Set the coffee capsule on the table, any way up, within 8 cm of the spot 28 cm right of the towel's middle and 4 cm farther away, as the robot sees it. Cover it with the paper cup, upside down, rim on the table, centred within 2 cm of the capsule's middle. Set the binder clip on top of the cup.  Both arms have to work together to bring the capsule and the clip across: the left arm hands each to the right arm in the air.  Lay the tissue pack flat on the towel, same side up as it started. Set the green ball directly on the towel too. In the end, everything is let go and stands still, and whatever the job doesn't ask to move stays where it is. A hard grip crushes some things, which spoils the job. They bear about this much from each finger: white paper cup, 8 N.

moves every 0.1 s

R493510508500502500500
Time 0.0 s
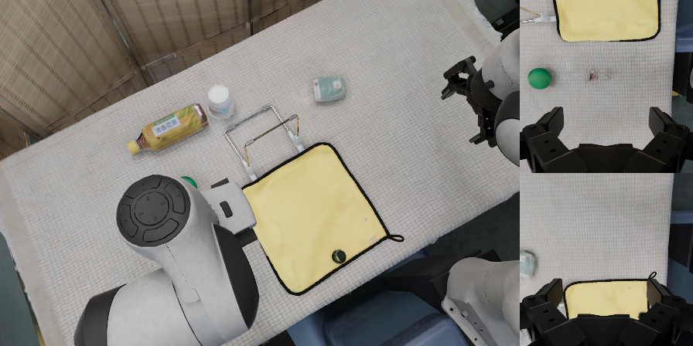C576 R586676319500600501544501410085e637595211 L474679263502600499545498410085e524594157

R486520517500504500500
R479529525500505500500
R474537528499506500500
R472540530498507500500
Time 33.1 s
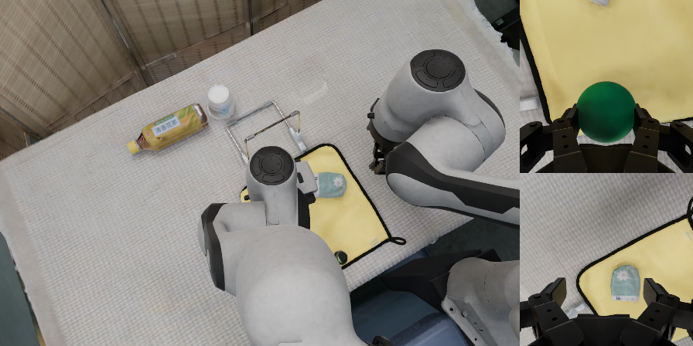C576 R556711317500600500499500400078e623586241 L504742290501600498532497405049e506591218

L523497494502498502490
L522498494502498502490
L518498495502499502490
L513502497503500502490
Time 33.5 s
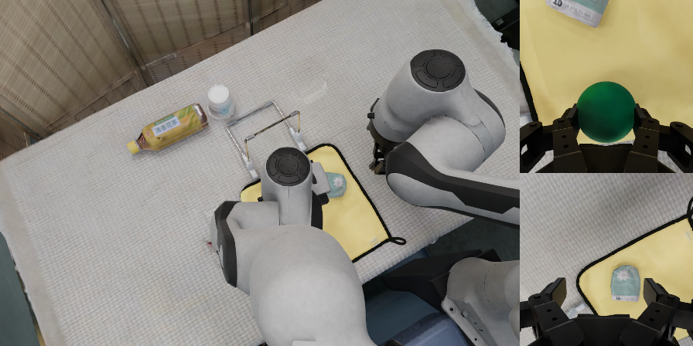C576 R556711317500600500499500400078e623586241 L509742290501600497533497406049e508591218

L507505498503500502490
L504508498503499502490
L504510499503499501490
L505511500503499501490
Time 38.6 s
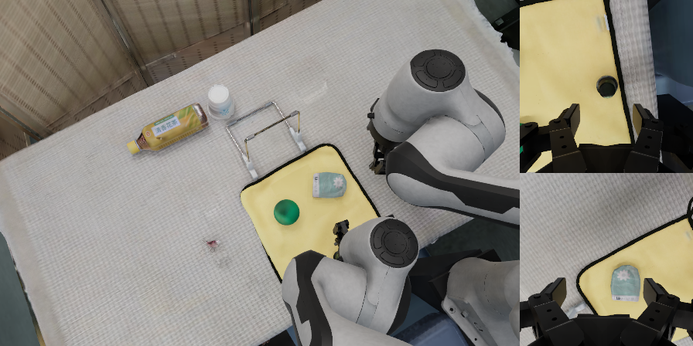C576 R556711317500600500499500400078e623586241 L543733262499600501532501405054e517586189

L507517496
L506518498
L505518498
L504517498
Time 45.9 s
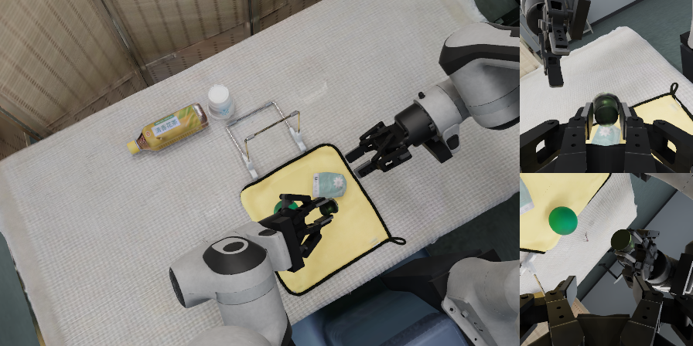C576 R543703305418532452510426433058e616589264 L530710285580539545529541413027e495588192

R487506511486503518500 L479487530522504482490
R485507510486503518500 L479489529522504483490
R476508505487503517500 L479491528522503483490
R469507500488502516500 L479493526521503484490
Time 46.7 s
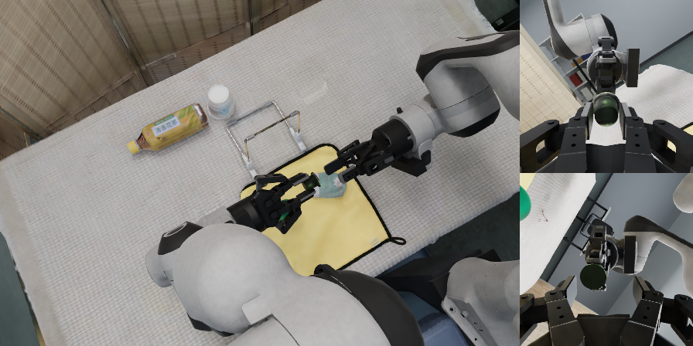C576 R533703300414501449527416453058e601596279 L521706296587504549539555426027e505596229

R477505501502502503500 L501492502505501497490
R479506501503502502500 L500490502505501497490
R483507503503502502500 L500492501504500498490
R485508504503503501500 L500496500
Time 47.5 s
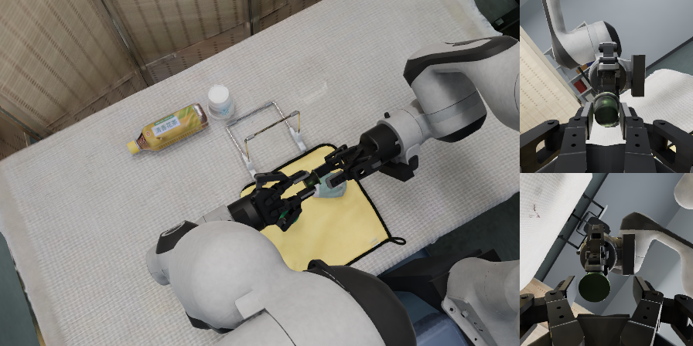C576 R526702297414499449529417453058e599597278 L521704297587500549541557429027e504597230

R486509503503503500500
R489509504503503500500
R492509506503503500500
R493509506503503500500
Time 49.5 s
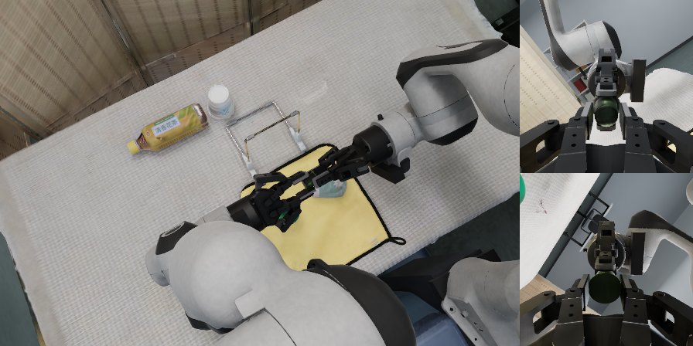C576 R523704298413500451528418450030e597597278 L521704297587500550541557429027e504597230

R501500500500500500470 L502498500
R502500500500500500470 L502498500
L502498500
L502498500
L502498500
L502498500
L501498500
L501498500
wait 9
L500499500500500500525
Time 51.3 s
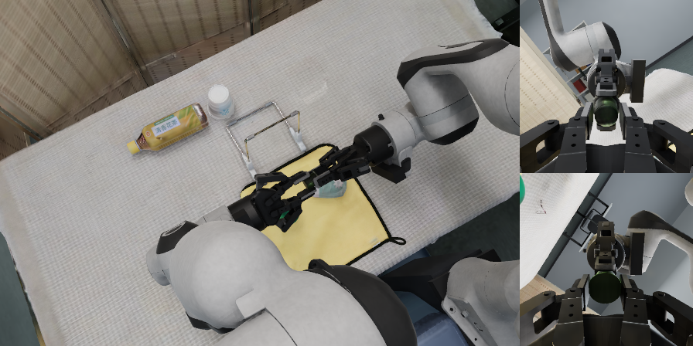C576 R523704298413500451528418450030e597597278 L521704297587500549540557429027e504597230

L500499500500500500525
L500499500500500500525
L499500500499500500518
L497503500499499500509
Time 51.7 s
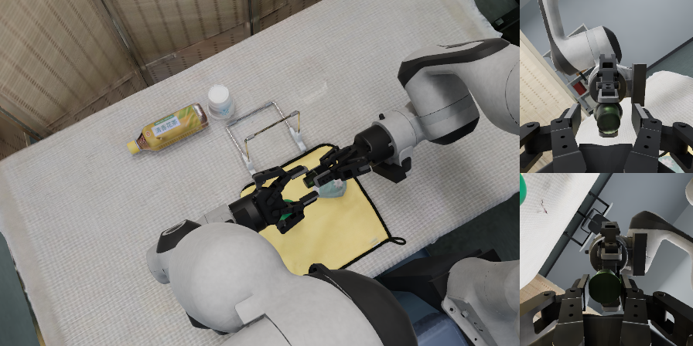C576 R524704299413500451528418450030e597597279 L522702297588499548540558429052e504596229

L497505500
L497506500
L496505501
L496505502
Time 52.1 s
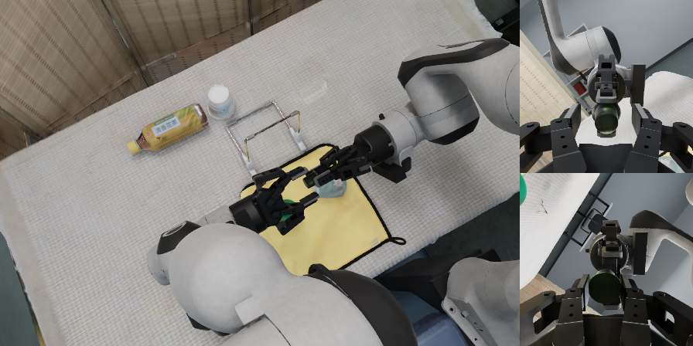C576 R524704299413500451528418450030e597597279 L522703296587499549540558429052e504596229

L496505502
L497504502
L498504502
R510502505502500497490 L484502498498500501520
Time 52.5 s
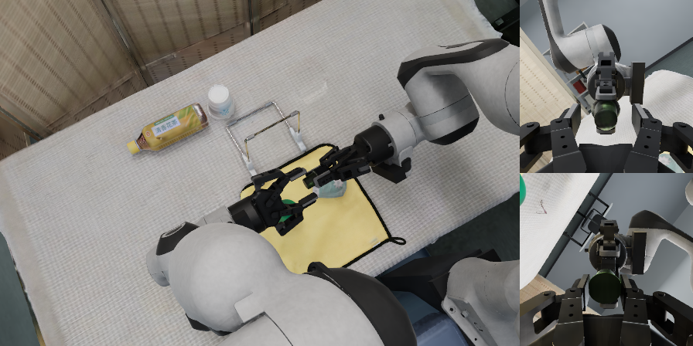C576 R524704298413500451528418450030e598597279 L521704296587500549540557428053e504597229

R522505512504500495490 L470501493498500502520
R528505515505500494490 L464499491498500503517
R534507518510499490490 L465496502493501508508
R537509519514499486490 L470494514487501512500
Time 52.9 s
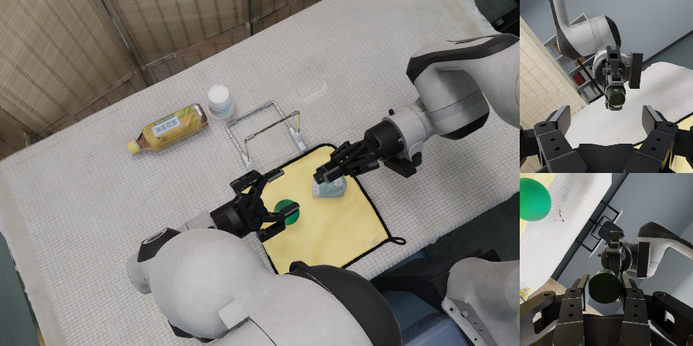C576 R531709302413511452521419445030e600596278 L511705295586507551539555426072e502596228

R538510519517498483490 L476491528483502516500
R539509519518498481490 L481485536482502518500
R539508517518498481490 L483481539482501519500
R539508516517498480490 L482481538482500520500
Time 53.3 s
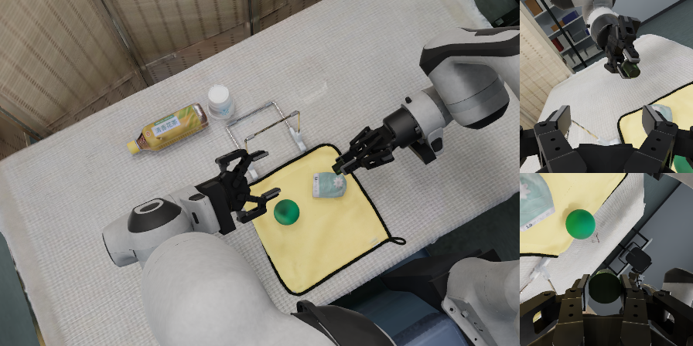C576 R540714308418533454509427432030e606593273 L504705303583528547531547417072e501592220

R539509516516498480490 L481483537482499520500
R539510516516498479490 L480484536482498520500
R539511516516498479490 L479487537483497520500
R539511516516498479490 L480489538483497521500
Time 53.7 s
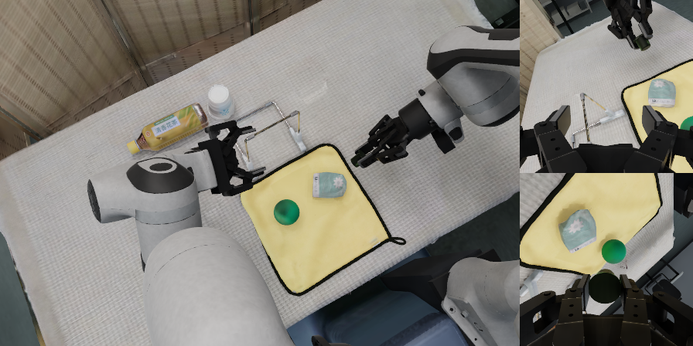C576 R554721315431560460497442418030e613589266 L496702315572556541524535409072e502590214

R538512516516498479490 L480492539482496521500
R537512515516497479490 L481495539482496522500
R536513515516497479490 L479500542482496522500
R536513515515496478490 L478507544482495523500
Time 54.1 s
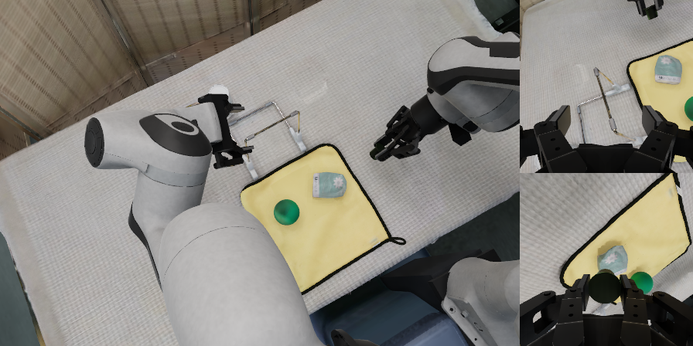C576 R566726321447579470489459410030e617588262 L490699325558575532523523405072e505591217

R534513515515497479490 L477514547483495523500e522519546
R533512515514497479490 L476520549483495524500e524524552
R524508511511498484490 L481518541487496519500
R523508510510498485490 L479521541487496518500
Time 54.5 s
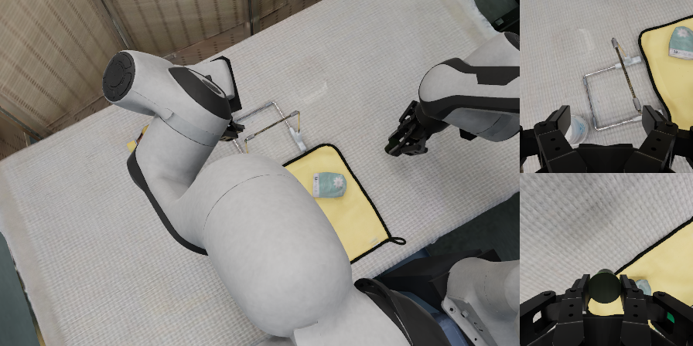C576 R575731325465592479488474404030e618588261 L485703336541589522524513404072e511596228

R523509511511498484490 L477522541488496519500
R520508510510499486490 L478519536489496517500
R519515509510498485490 L479520539489496518500
R519522509511498483490 L479521542488496518500
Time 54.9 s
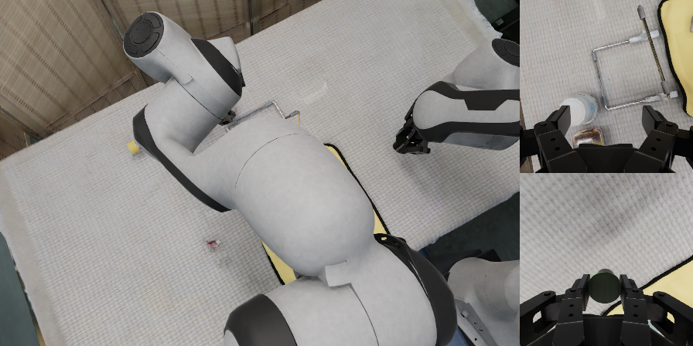C576 R581734328480597488489486402030e617588261 L479709345525596514528507404072e516603239

R517523508509499485490 L483518537489497516500
R512530506508499485490 L484524535489497516500
R507535505508499485490 L484530533489496516500
R504531504507499487490 L486527526491497514500
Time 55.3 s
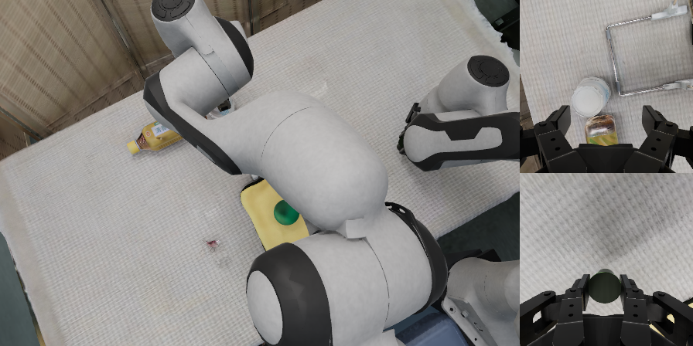C576 R584740329492600496490495401030e612589264 L476715353512599507531503405072e520612248

R501527503504500491490 L489533521493498511500
R499523502502501495490 L492537515494499508500
R499519504501502497490 L493541512496499506500e498529521
R499513505501502499490 L495529510497500504500e496521515
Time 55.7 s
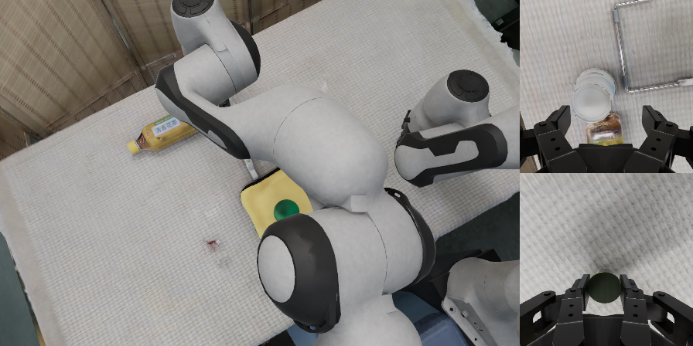C576 R585747328500600499493499400030e606591269 L473727356503600500533499406072e522622256

R499508506 L496515510499500503500
R499505507 L497502511
R499503507 L498494511502501503500
R499502507501502500526 L500492510502501502500
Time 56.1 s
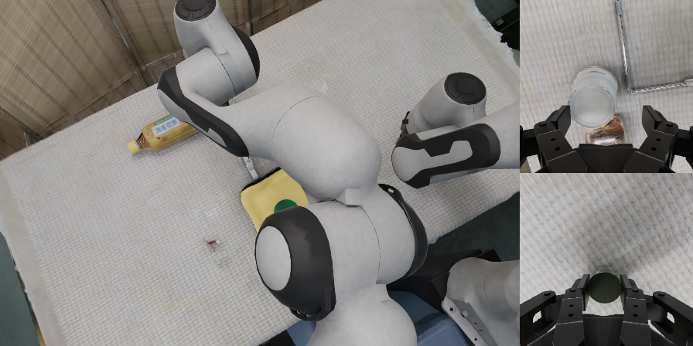C576 R585749328500600499491499400030e604592271 L472732356501600498533498406072e521625258

R499502507501501500526 L500493509
R499502506500501500526 L501495507
R499502504500501500518 L501497504
R500501502500501500509 L500499502
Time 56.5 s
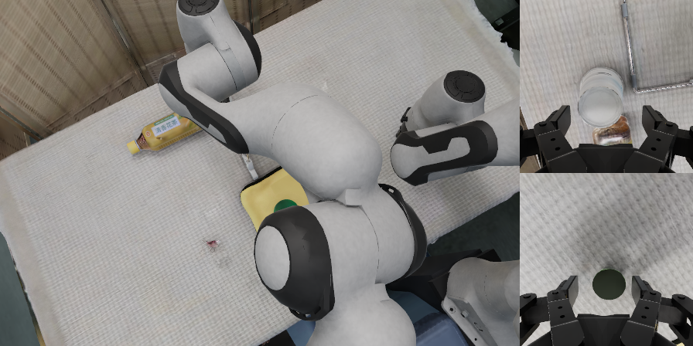C576 R584749330500600500490500400055e604593272 L472731359500600499533499406072e521625258

hold
hold
hold
hold
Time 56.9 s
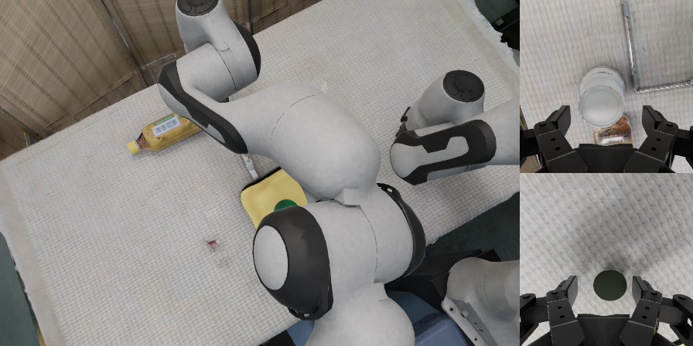C576 R584750330500600500490500401056e604593272 L472731359500600499533499406072e521625258

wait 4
R500484499
R500469500
R500461499
R509455499499502501516
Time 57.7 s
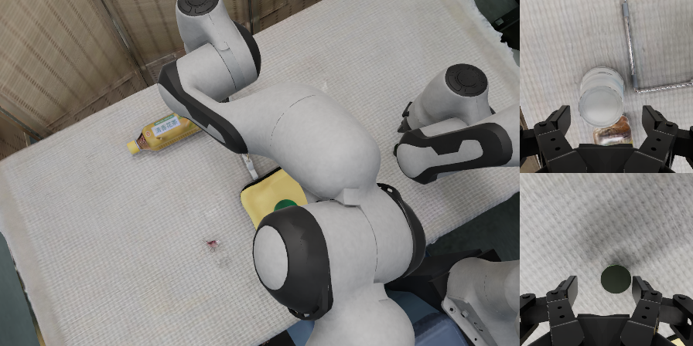C576 R584744332500600501491501400058e608591268 L472731359500600499533499406072e521625258

R518453499499503501516
R523460498499503500513
R533468499499504500500
R540476501499505500500
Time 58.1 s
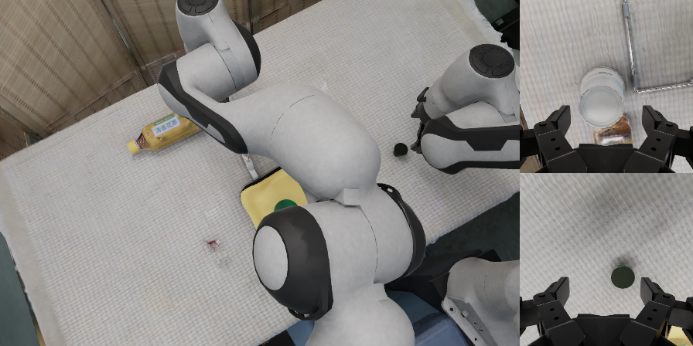C576 R590734335500600501489501401072e618588260 L472731359500600500533500406072e521625258

R540483501498505500500
R544485503498505499500
R545485505498504499500
R542486505
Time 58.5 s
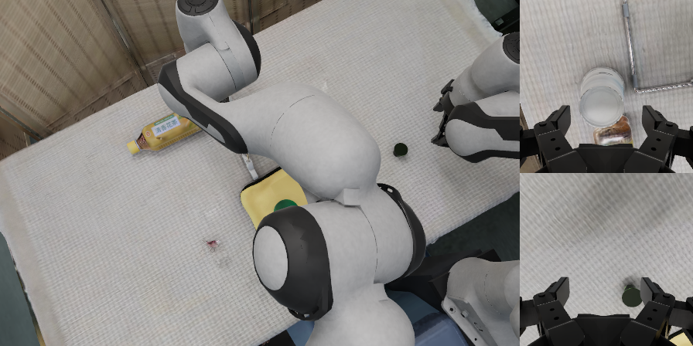C576 R602730337499600501482500402072e624587256 L472731359500600500533500406072e521625258

R544484507499502499500
R545483509499502499500
R542484508499502499500
R544484509499502499500
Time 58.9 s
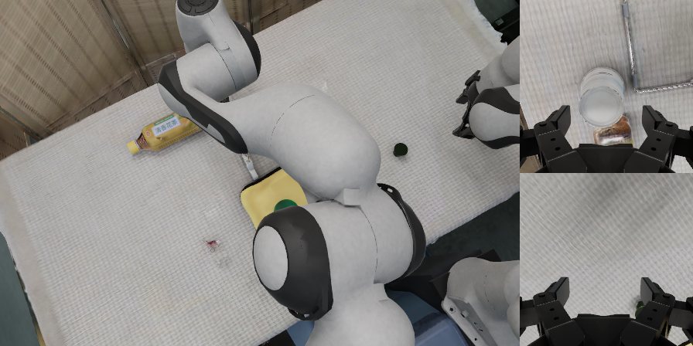C576 R612727340499600501479501402072e628587254 L472731359500600500533500406072e521625258

R543484509498502499500
R541485508498502499500
R531488505
R527490503
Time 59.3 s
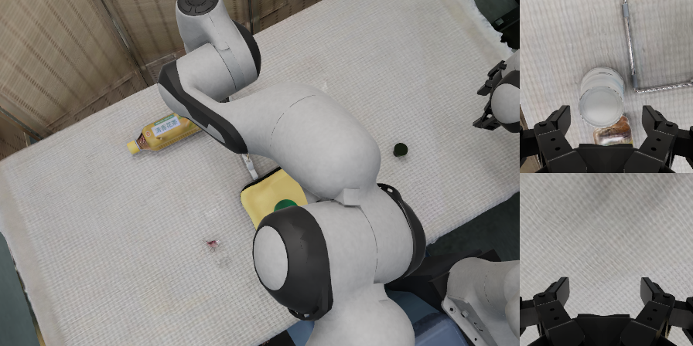C576 R623723344499600501475501403072e630587253 L472731359500600500533500406072e521625258

R523492501498500499500
R522492501
R522493501
R520493500498500499500
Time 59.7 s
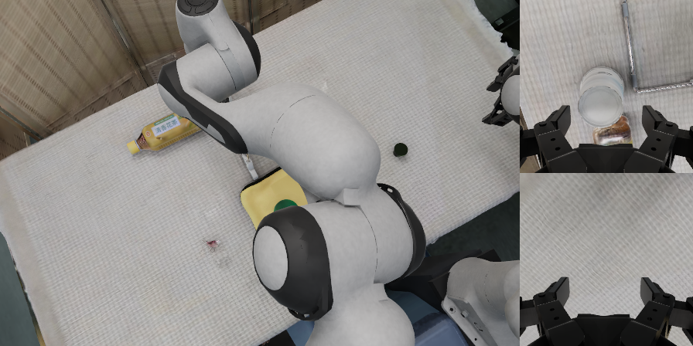C576 R627722346499600501474501403072e631587252 L472731359500600499533499406072e521625258

R518494499
R516495499
R515495499
R515495499498500499500
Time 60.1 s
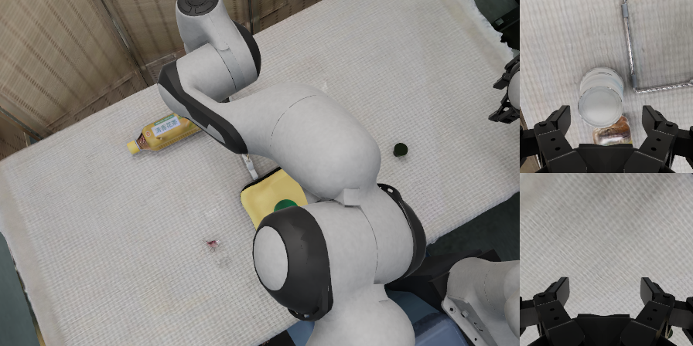C576 R631720347499600502473501404072e631587252 L472731359500600499533499406072e521625258

R514496498
R511497497
R509498496
R507498495
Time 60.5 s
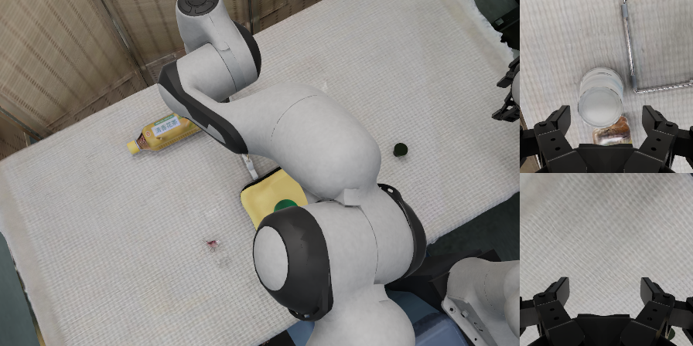C576 R632720347499600502472501404072e631587252 L472731359500600499533499406072e521625258

R507498495
R507498495
R506498497
R504498498
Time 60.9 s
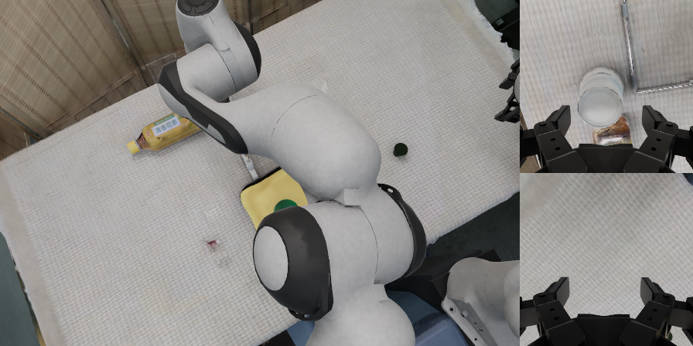C576 R634720346500600500473500404072e632587252 L472731359500600499533499406072e521625258

R501498499
hold
R498499499
hold
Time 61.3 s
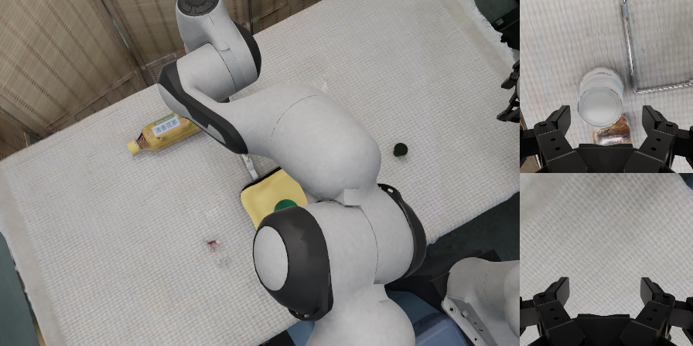C576 R634719346500600500473500404072e632587252 L472731359500600499533499406072e521625258

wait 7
L500502501
L500505503
L500508504
L499510505
L499513505
L498515505
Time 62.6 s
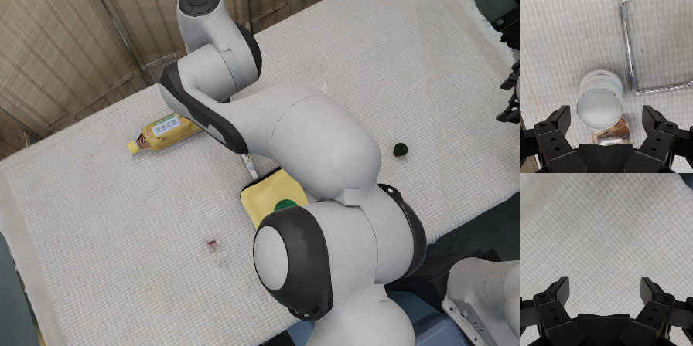C576 R634720346500600499473499404072e632587251 L473731358500600499533499405072e521625258

L498517506
L497518506
L497516507501499500483
L496513507501499500483
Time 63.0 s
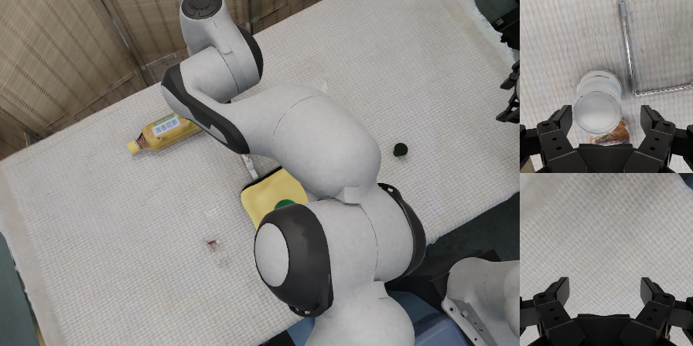C576 R634719346500600499473499404072e632587251 L473733358500600498532499405069e521626259

L496510507501499500486
L497510506500499499495
L498511504
L498511504
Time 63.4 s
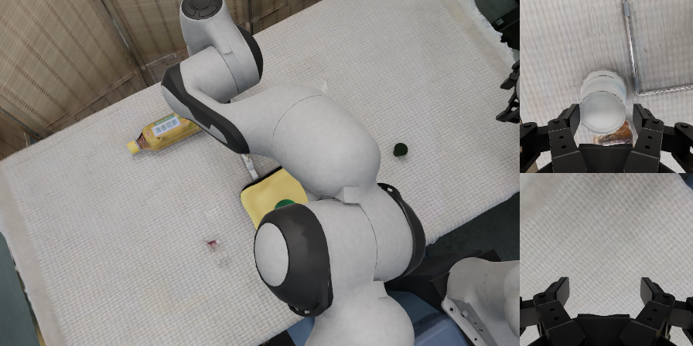C576 R634719346500600499473499404072e632587251 L473733359499600500532500405054e521626259

L498511504
L498510504
L498508503
L499505501
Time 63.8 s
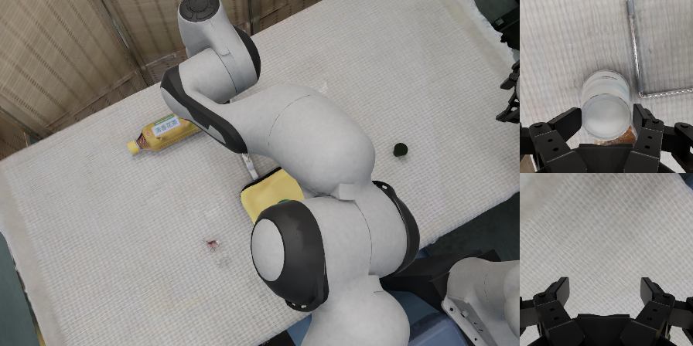C576 R634719346500600499473499404072e632587251 L472736360500600499533499406054e520628260

hold
L501498501
L502498501
L501501500
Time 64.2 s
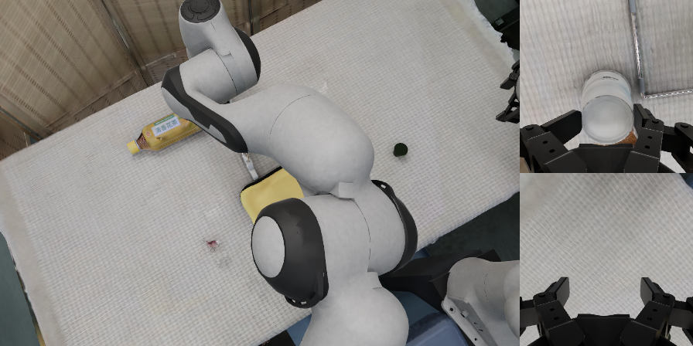C576 R634719346500600500473500404072e632587251 L472738360500600499533499406054e520630261

L501503500
L501505500
L501507500
L501509500
L501511500
L500500500
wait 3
L500482500
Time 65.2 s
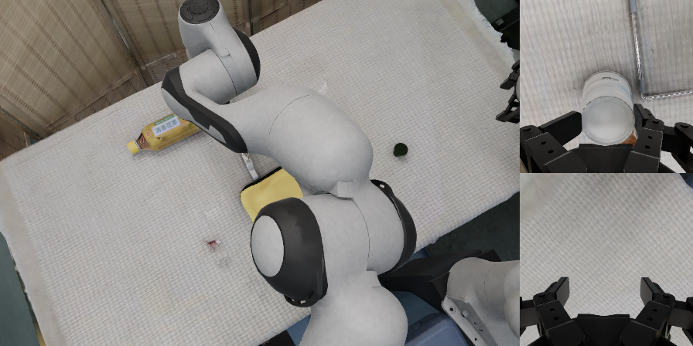C576 R634719346500600500473500404072e632587251 L472738360500600499533499406054e520630261

L500465500
L500465500
L501469498
L502477496
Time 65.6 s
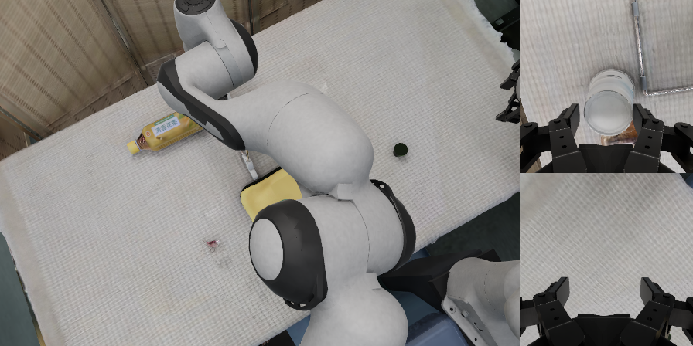C576 R634719346500600500473500404072e632587251 L471733362501600500533500406054e520629261

L503484494
L503488493
L502488493
L503488494
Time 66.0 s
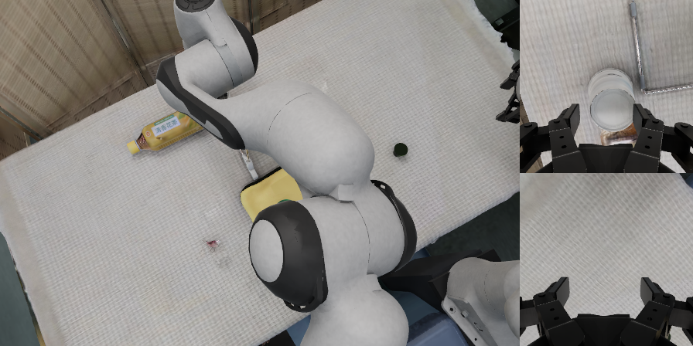C576 R634719346500600500473500404072e632587251 L471732361501600499532499405054e520628260

L503490494
L502494495
L501498495
L500501497
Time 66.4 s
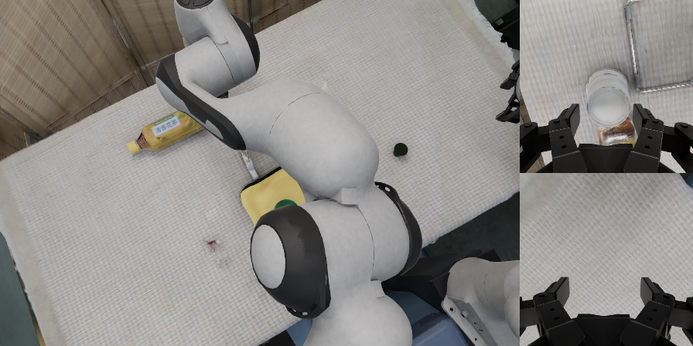C576 R634719346500600500473500404072e632587251 L472729360500600499532499405054e520626259

L500503498
L499502501
L500501502
L499500503
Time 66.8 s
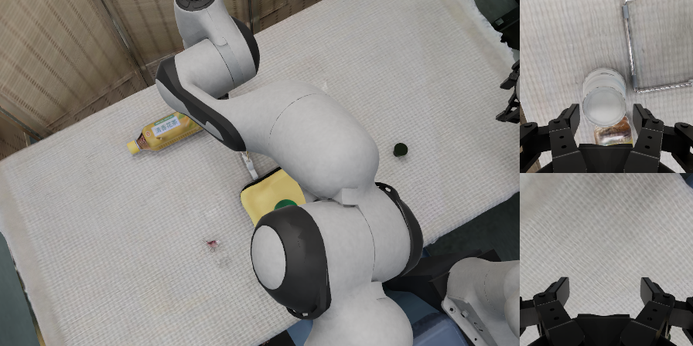C576 R634719346500600500473500404072e632587251 L472730359501600499533498406054e520625259

L499500503
L499500503
L499500503
L499500503
L499500503
L499500503
L499500503
L499501502
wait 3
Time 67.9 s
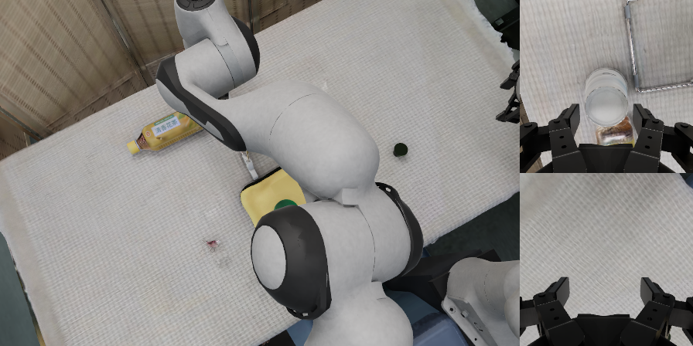C576 R634719346500600500473500404072e632587251 L472729360500600499533499406054e520626259

L500504501500500500512
L500507501500500500512
L500510501500500500509
L500513501
